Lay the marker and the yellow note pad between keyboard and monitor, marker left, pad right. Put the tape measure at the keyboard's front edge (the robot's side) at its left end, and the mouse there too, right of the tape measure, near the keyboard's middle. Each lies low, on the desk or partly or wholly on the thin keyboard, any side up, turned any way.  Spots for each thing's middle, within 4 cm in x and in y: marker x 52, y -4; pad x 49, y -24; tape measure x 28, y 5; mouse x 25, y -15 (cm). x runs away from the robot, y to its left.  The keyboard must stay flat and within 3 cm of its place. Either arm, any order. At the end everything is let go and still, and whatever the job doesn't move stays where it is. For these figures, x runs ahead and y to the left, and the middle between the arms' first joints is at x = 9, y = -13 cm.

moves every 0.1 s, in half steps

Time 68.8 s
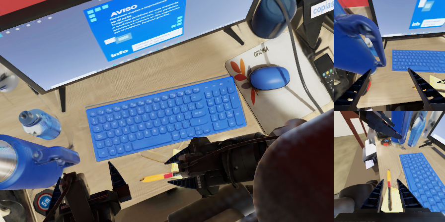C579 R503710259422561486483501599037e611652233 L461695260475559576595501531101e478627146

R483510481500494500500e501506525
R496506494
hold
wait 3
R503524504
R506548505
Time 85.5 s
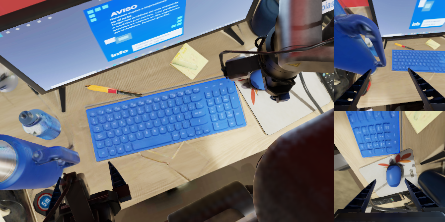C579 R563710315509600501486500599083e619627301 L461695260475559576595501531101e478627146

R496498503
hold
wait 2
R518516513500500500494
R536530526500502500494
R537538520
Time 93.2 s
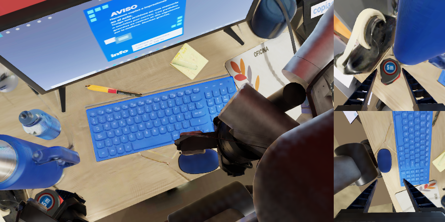C579 R534704274491600499489500599074e582613318 L435720242440569540555500583069e494642157

L501526503
L502522501
L501510503e486504502
Le485500499
hold
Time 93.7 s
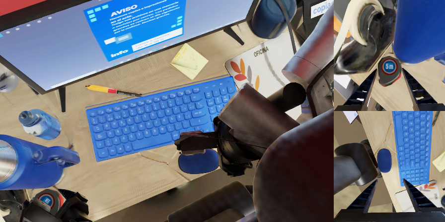C579 R534704274491600499489500599074e582613318 L435723242440569540556500583069e493643158

hold
hold
L500500500500500500460
L500500500500500500460
L500500500500500500460
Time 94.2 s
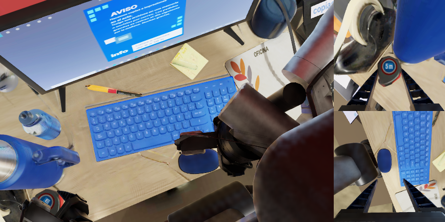C579 R534704274491600499489500599074e582613318 L435723242440569540556500583059e493643158

L500500500500500500460
L500500500500500500460
L504480497
L507460495
L512456493
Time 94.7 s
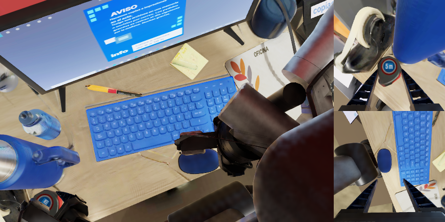C579 R534704274491600499489500599074e582613318 L436718242440569540556500583059e493641156

L517460488
L511478492
L504494495e490494493
Le488498497
hold
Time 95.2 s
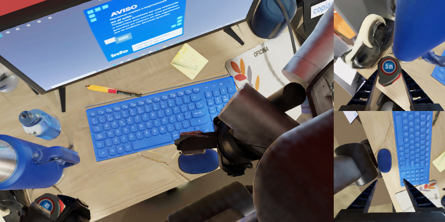C579 R534704274491600499489500599074e582613318 L438715240440570540556500583059e493638153

hold
hold
L524500510500512500490
L550502520500524500490
L584508528500538500490
L602510534500546500490
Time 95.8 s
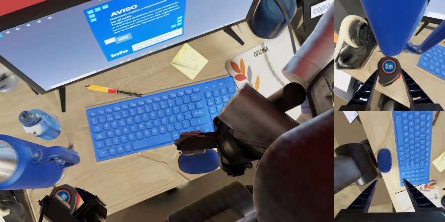C579 R534704274491600499489500599074e582613318 L450715246449569552571500570059e491636151

L611514532499550497490
L612512534498552499490
L597514529498546499490
L583514527501538498490
L545524513500520500490
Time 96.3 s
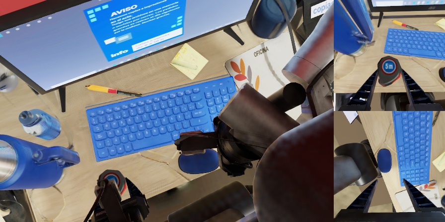C579 R534704274491600499489500599074e582613318 L473718253473569567593500538060e485635150

L516530503
L502526501
L499520502
L497510501
L498504499
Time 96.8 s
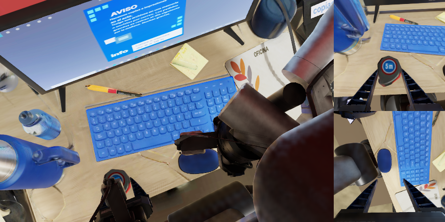C579 R534704274491600499489500599074e582613318 L474723253474569567593500536060e486637152

hold
hold
hold
L500498500500500500516
L500496500500500500516
L506474487500500500514
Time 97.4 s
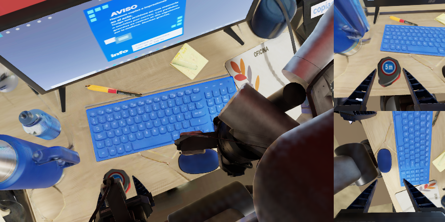C579 R534704274491600499489500599074e582613318 L474722254473569567593500537073e486636151

L509456471
L510440461
L505430458
L502444468
L498462477
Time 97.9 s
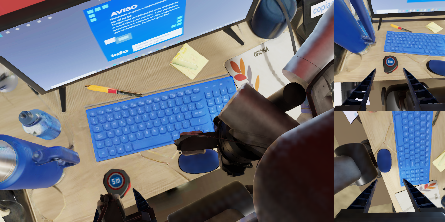C579 R534704274491600499489500599074e582613318 L476707246474569568593500536074e486624143

L497482488
L499496493
L499500497
L499500497
hold
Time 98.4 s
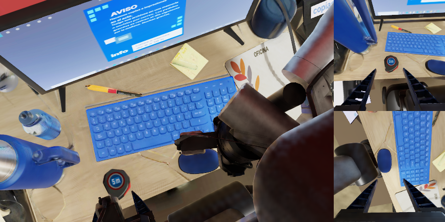C579 R534704274491600499489500599074e582613318 L475706245474569567593500536074e486622142

hold
hold
hold
hold
hold
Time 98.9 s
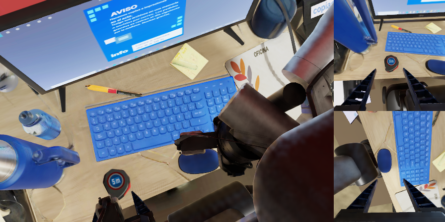C579 R534704274491600499489500599074e582613318 L475706245474569567593500536074e485622142

hold
hold
hold
hold
hold
